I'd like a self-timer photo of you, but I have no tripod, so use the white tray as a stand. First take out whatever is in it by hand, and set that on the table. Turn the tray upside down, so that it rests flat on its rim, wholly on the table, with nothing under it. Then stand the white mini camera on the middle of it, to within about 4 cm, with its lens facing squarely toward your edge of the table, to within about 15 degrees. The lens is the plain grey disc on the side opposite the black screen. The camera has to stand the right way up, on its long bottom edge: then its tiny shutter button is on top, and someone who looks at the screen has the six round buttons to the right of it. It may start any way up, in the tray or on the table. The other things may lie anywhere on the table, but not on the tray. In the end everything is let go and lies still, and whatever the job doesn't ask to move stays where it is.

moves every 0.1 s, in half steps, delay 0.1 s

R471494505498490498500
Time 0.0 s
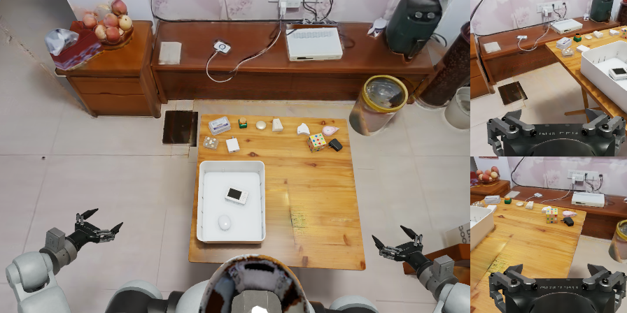C564 R621773319472557577594501533103e592741190 L397774330538559571589498454102e413741199

R441488510499482496500
R427484511497476495500
R425492511497476495500e535476496
R427500511497476495500e537476498
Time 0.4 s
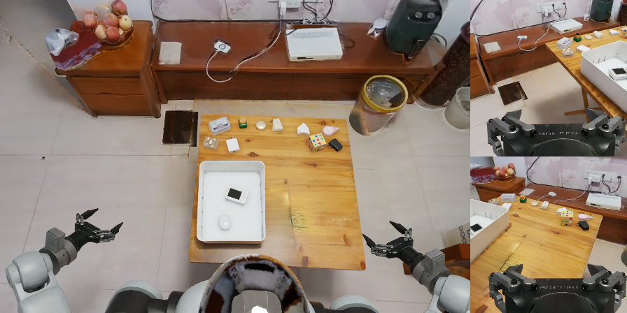C564 R609771321464559572589498546103e596739190 L397774330538559571589498454102e413741199

R421504510497476495500
R452502508498486498500
R454504508498486498495
R441510510499480496495
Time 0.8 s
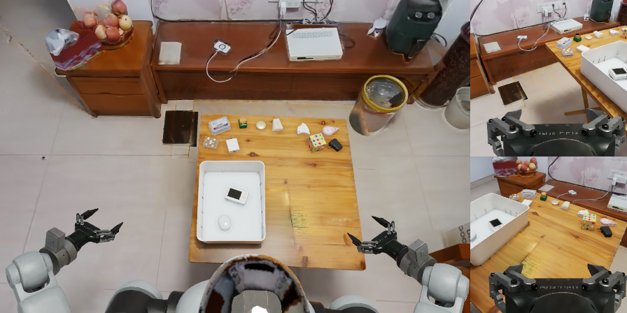C564 R598772323456561566582498557102e601736191 L397774330538559571589498454102e413741199

R427512513499476496500e540486517
R456508508498486498500e531486510
R454508506498486498500
R439514509499480496500
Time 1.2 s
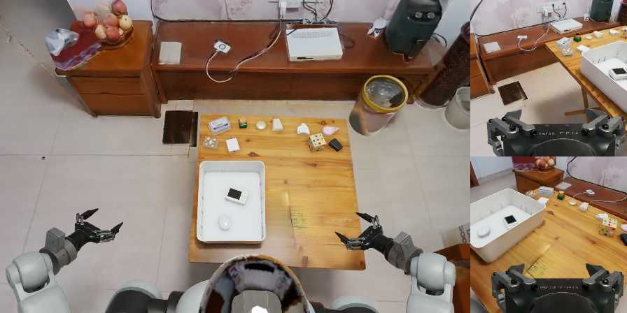C564 R587774324450563559575497567098e607735194 L397774330538559571589498454102e413741199

R427516513499476496500
R458510509498486498500
R458512507499486496500
R443520510499480496500
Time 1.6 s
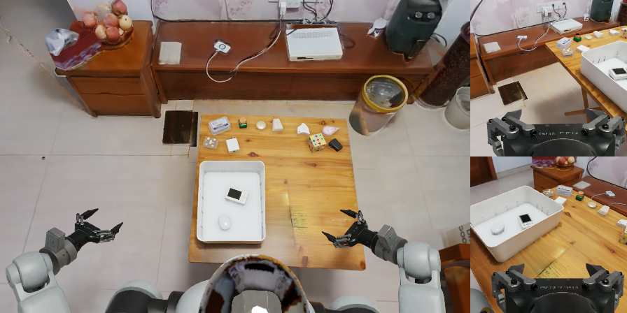C564 R576777326445565551565496576098e613734200 L397774330538559571589498454102e413741199

R429520512499476496500
R460512509499488496500e531490530
R460514507498488498494e532490534
R442522508496480497494
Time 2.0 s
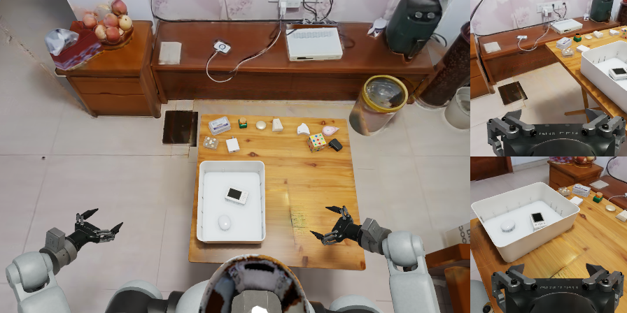C564 R565781328440567544556495583097e619734207 L397774330538559571589498454102e413741199

R433526510497476495500
R464516508499486496500
R462516507498486498500
R447526511499482496500
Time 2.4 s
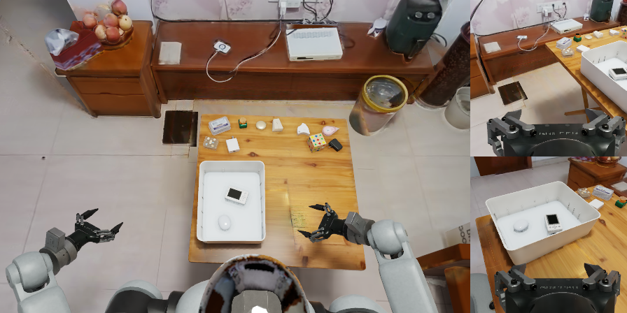C564 R555785329437569534544496590093e624735217 L397774330538559571589498454102e413741199

R435528511499478496500
R460516507498486498500
R462516507498486498500
R448526509497482495500
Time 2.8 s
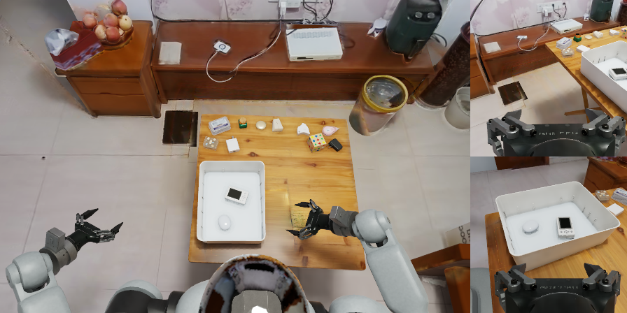C564 R545789330435571526533496594093e624738228 L397774330538559571589498454102e413741199

R433530510497478495500
R460516509498486498500
R460516509498488498495
R448526509499482496495
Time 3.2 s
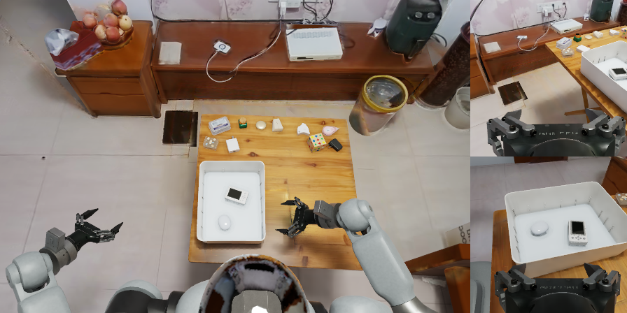C564 R536794332434574517521497598092e622743240 L397774330538559571589498454102e413741199

R432530508498476498500
R462518509498486500500
R462518509498488498500
R448528509497482495500
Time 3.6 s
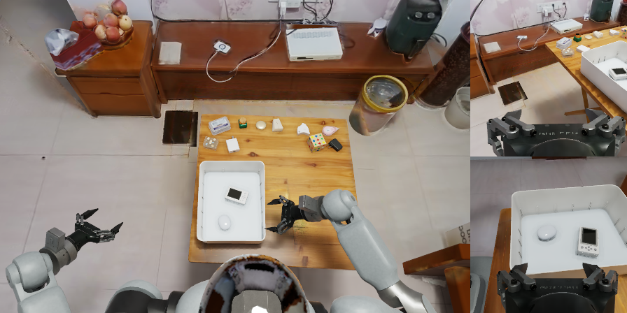C564 R526799333434575508509497600089e618747251 L397774330538559571589498454102e413741199

R430530508496478497500e470514578
R462520507498488498500e489500551
R464520506500488498500
R448528507498484498500
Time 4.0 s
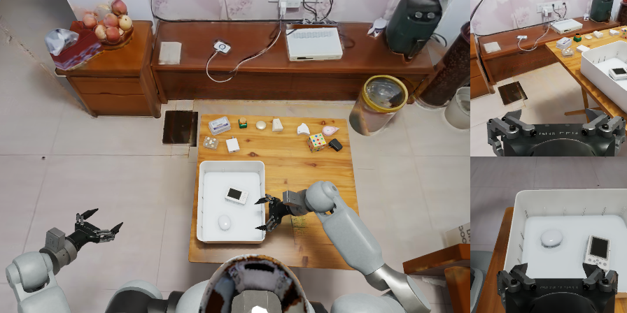C564 R516803334435576499497499600089e613750262 L397774330538559571589498454102e413741199

R438530507496484497500
R460520507498490498500
R471518505e491496529
R471520503e494496523
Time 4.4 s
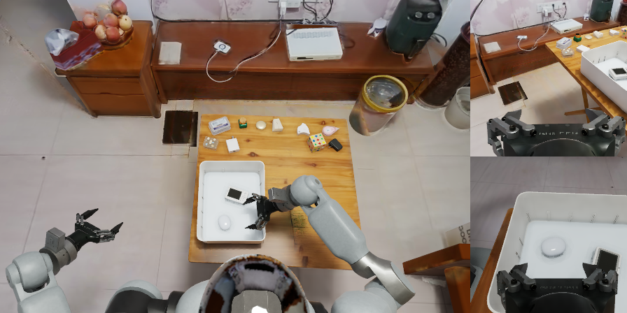C564 R506808336436577493489500599089e607752270 L397774330538559571589498454102e413741199

R472518499
R474512499
R479510502
R485510503
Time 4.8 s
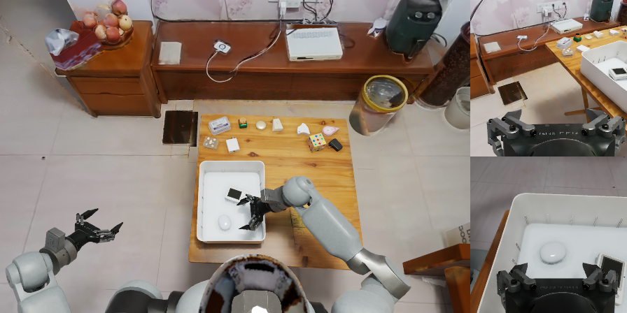C564 R501811335436577493489500599089e605752272 L397774330538559571589498454102e413741199

R489508504
R489506504
R489506504
R489506502
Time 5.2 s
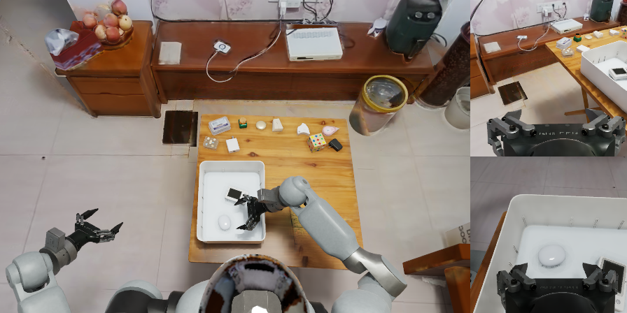C564 R499812336436577493489500599089e603753273 L397774330538559571589498454102e413741199

R491508503e500496510
R493506503e502494511
hold
hold
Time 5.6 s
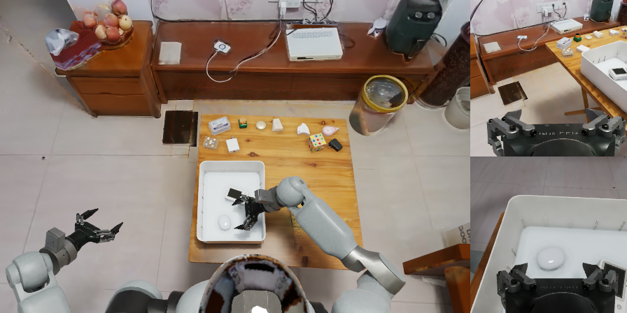C564 R498813336437577493489500599089e602752275 L397774330538559571589498454102e413741199

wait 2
R489516496500486500500
R475534491500474500500
R469542492500474498500
R473542493500478498500
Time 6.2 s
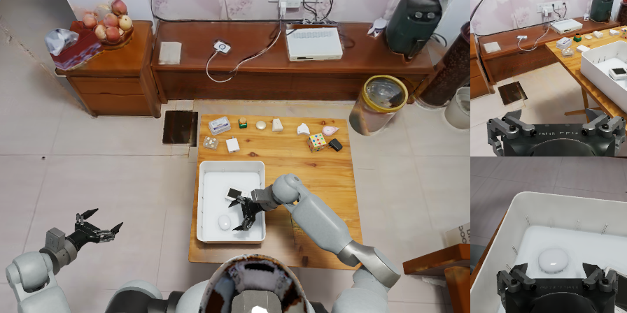C564 R494818335438577484475500597089e599752279 L397774330538559571589498454102e413741199

R477532494500488500500
R482528497
R487520496e494498511
R489516494e498496510
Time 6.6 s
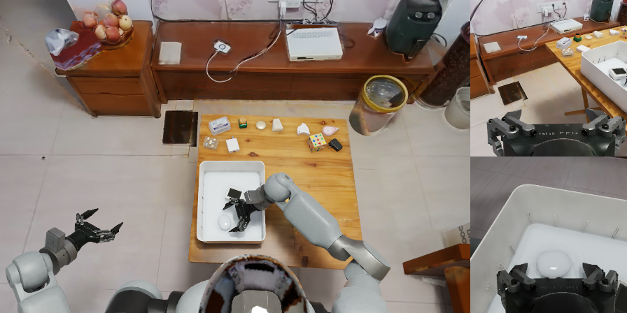C564 R490824334439577481470500596089e595753283 L397774330538559571589498454102e413741199

R496508497500500498460
R498502500500500500460
R496498499500498500460
R496498499500500500474
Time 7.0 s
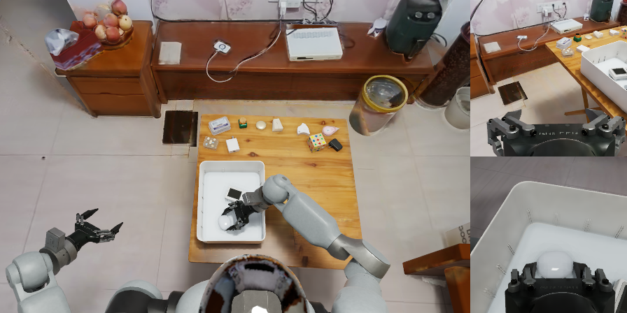C564 R490825334439577481470500596059e595752284 L397774330538559571589498454102e413741199

R496498499500500500476
R496498499500498500476
R496498497500498500476
R498474500
R498450498
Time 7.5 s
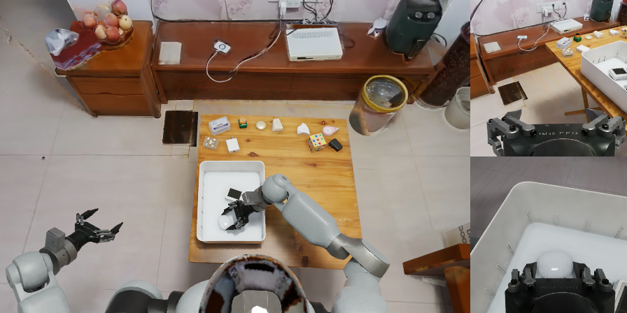C564 R490824333440578480470501595059e595752285 L397774330538559571589498454102e413741199

R501418504
R505400505
R511390508
R515388507
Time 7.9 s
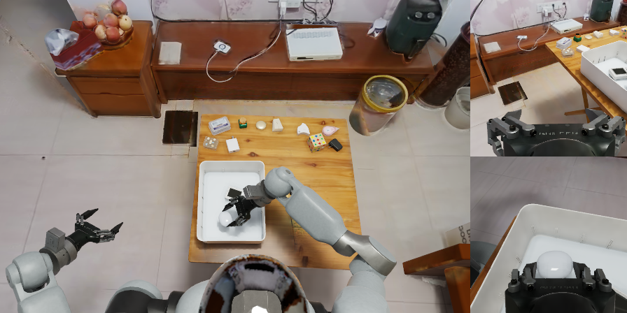C564 R492806334440577480470501595059e599748287 L397774330538559571589498454102e413741199

R509432506e527470517
R501476504e516482511
R501502496
hold
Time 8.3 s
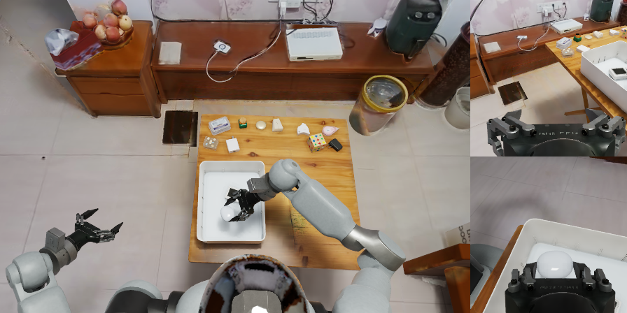C564 R493798335440577481470500595059e604744288 L397774330538559571589498454102e413741199

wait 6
R527490507500508500490
R554480516500518500490
R571478521500522500490
R545486510500512500490e542476481
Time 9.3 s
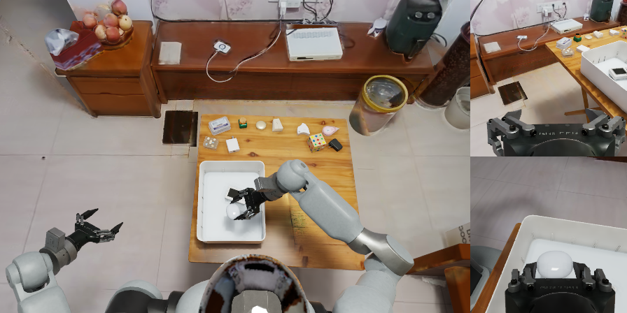C564 R501794337438577487480500598059e609742285 L397774330538559571589498454102e413741199

R545492510500512500490e542474481
R560492515500516500490
R576494520500520500490
R549496513500512500490
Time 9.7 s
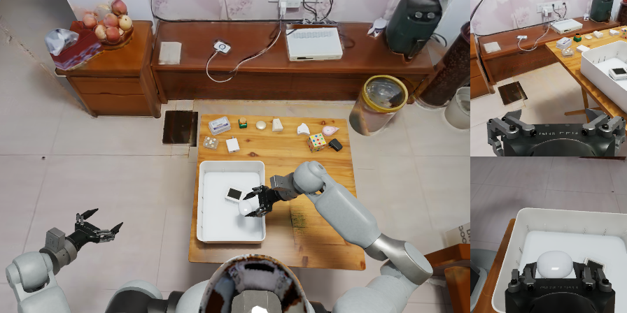C564 R512792340436577494490500600059e617738279 L397774330538559571589498454102e413741199

R547500510500512498490
R558500515500516500490
R576504520500520500490
R549504513500514500490
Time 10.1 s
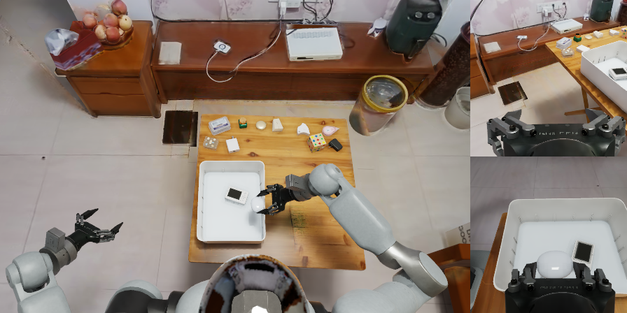C564 R523792343436577501501500600059e623736272 L397774330538559571589498454102e413741199

R547506510500512500490
R559508513500516500490
R576512520500520498490
R549508511500514500490
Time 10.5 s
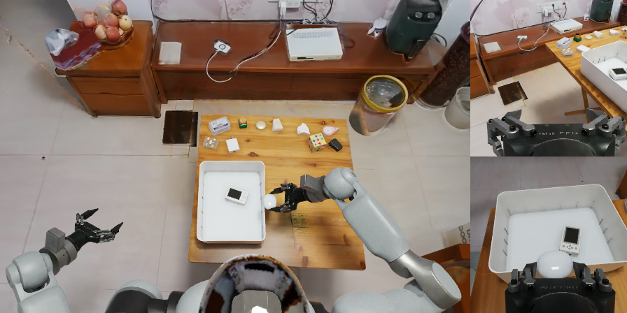C564 R534793346437577508512500599059e628733265 L397774330538559571589498454102e413741199

R551512511498514500490
R562516515498516500490
R576520520500520498490
R551514511500514498490
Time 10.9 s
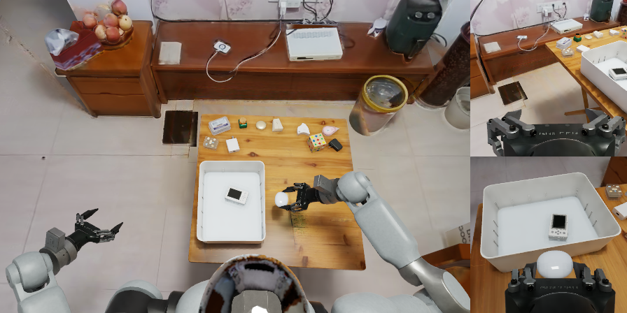C564 R545795350438577515523499597059e631731260 L397774330538559571589498454102e413741199

R549518509498514500490
R560520515500518500490
R578528518498520498490
R551518509498512500490
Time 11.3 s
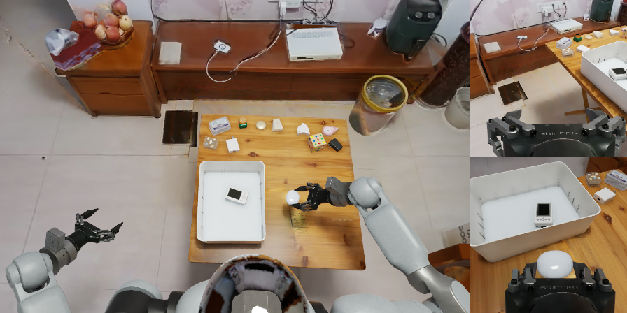C564 R556799352440577522534500594059e633729254 L397774330538559571589498454102e413741199

R549522511500514500490
R558528515500518500490
R572536515498520500490
R549522511498514500490
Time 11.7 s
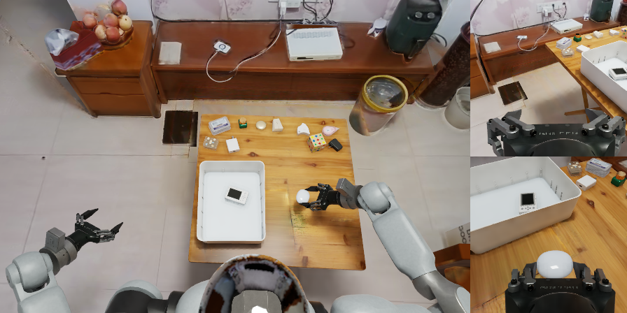C564 R566803355442576528544500590059e634728251 L397774330538559571589498454102e413741199

R547528508498514498490
R554534514500516500490
R567546512498518500490
R547532508498514500490
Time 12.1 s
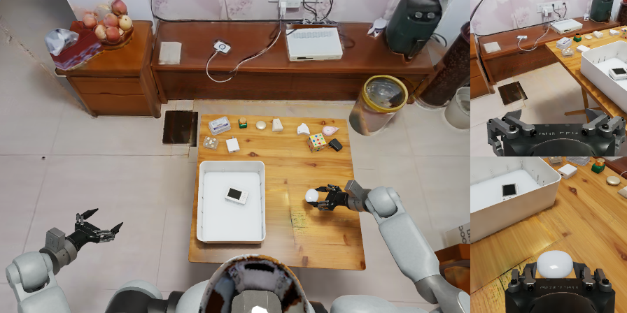C564 R576809358446577534553500585059e634728249 L397774330538559571589498454102e413741199

R533532506
R531536508
R535542506
R530534505
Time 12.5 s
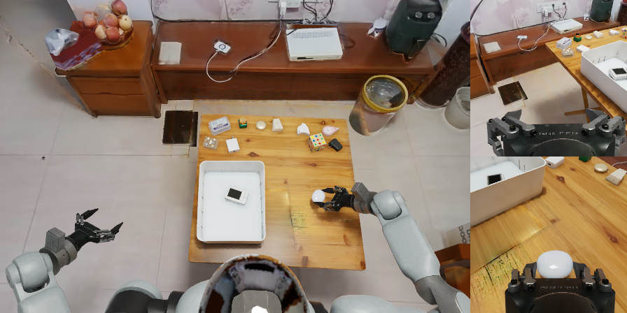C564 R582816360446577535556500583059e633730249 L397774330538559571589498454102e413741199

R518520503
R512518500
R510520500
R510524500
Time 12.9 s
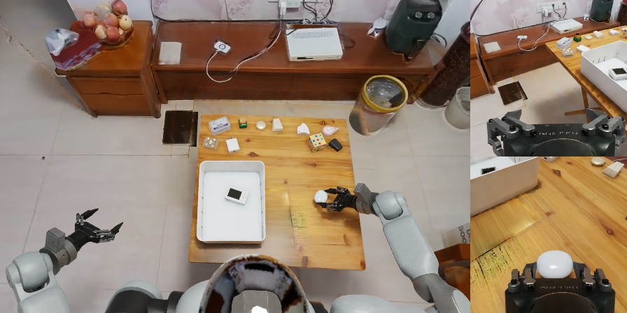C564 R584819360447577535556500583059e632731250 L397774330538559571589498454102e413741199

R508520499
R506516499
R506510499
R504510499
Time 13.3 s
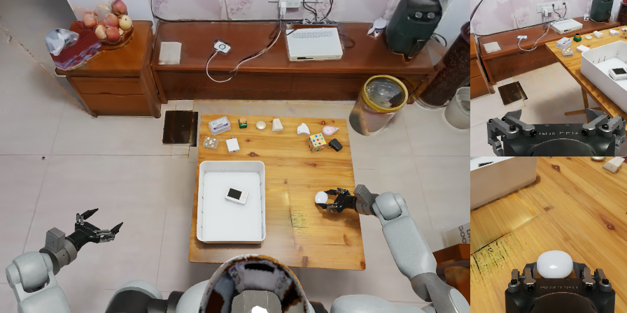C564 R585822360447577535556501583059e631732251 L397774330538559571589498454102e413741199

R504512499
R502516498
R504514499
R502508498500500498529
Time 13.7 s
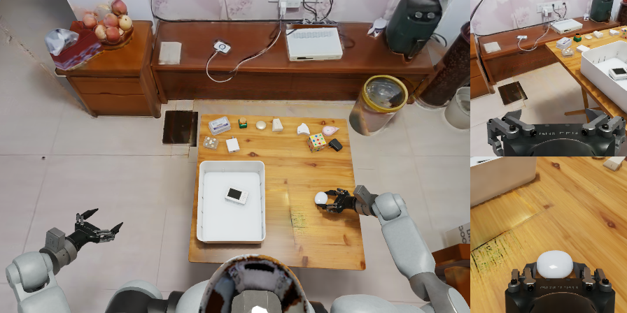C564 R585824360446577535556501583059e631733251 L397774330538559571589498454102e413741199

R504504499500500498529
R503504496500498498524
R503504496500498500508
R503504496
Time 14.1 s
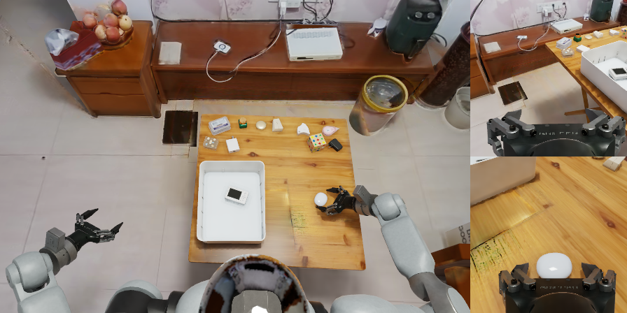C564 R585824361446577536555500583086e631733251 L397774330538559571589498454102e413741199

R505506497
R502504498
hold
hold
R500504498
R500504498
R502502498
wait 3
R509490496 L526492511500512502500
R514478490 L555484522499524504500
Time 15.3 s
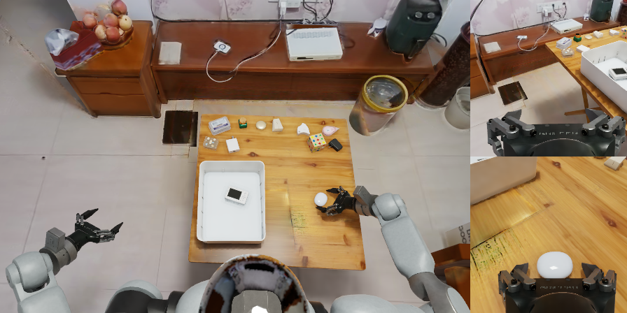C564 R586824360447577535555500583086e631732251 L398774330540560570588498452102e410740200

R512476492 L555482524499524504500e443470514
R510464492 L555494522499524504500e440466518
R510448488 L561506523497528506500
R512450492 L555506522497524504500
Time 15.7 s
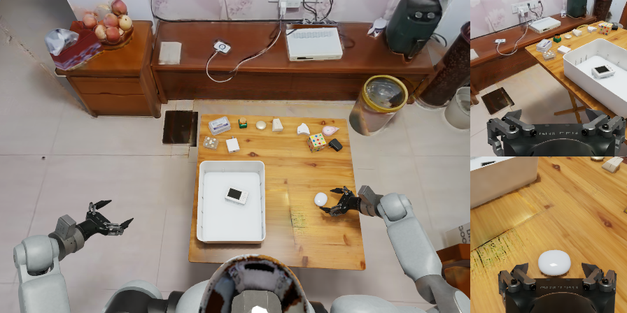C564 R589817358447577535555500583086e634728249 L411772336550562561577500436102e400735205

R508448491 L553508524499524504494
R504440489 L559516525499526504494e445476545
R505444493 L551514523500522502495e448472541
R506452489504510503500 L549520521497522504500
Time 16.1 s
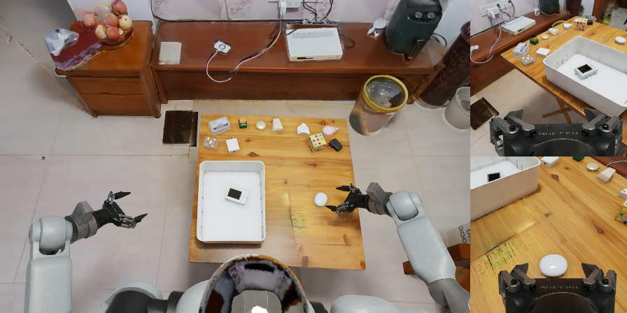C564 R591806357447577536555500583086e638721244 L422773341558563551565502424096e390732214

R509456481507520505500 L557522524497526504500
R508466477506518503500e512468447 L549518523499524504500
R507470475505518505500e509464449 L545522522497522504500
R509464475507522507500 L553526524497526504500
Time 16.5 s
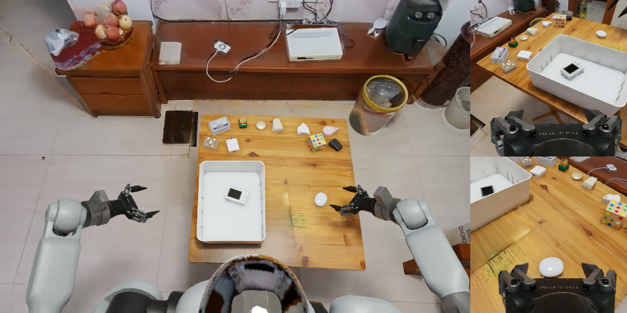C564 R593798355450572547568498574086e641713236 L433778346565565539550502413096e382729226

R513474474505516505500 L547522523499522504500
R509472471505516505500 L545526520499522504493e473482570
R513468472505522505500 L553530524499526506493e475482585
R505476472503516505500e493480448 L543526522497522506495
